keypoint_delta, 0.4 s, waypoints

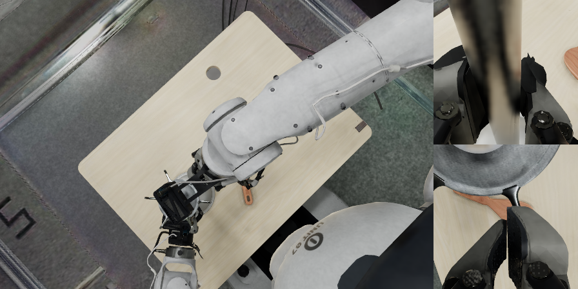R -31 691 20, -28 94 -20, -59 0 81, 0. L -76 899 -11, 9 17 98, 99 5 -10, 16. Camera 1082, 0 99 13, 100 0 0

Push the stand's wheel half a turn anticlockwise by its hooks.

R436501524518501491512501485 L500500500485499502516501499
